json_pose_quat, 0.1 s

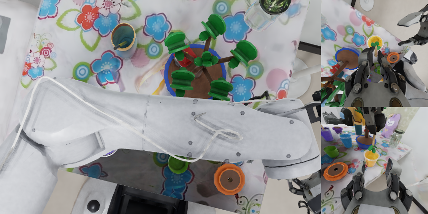R 294 -263 128, 67 74 -13, 74 -64 19, 61. L 343 -183 182, 15 -27 -95, -87 -50 1, 8. Camera 281 65 849, 6 0 -100, 24 -97 2
{"right": {"position": [0.294, -0.263, 0.128], "rotation": [0.210, -0.655, -0.367, -0.626], "gripper": 0.061}, "left": {"position": [0.343, -0.183, 0.182], "rotation": [0.081, 0.856, -0.493, 0.135], "gripper": 0.008}}

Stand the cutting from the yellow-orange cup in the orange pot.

{"right": {"position": [0.293, -0.242, 0.153], "rotation": [0.239, -0.599, -0.419, -0.639], "gripper": 0.044}, "left": {"position": [0.339, -0.168, 0.196], "rotation": [0.111, 0.830, -0.509, 0.199], "gripper": 0.002}}
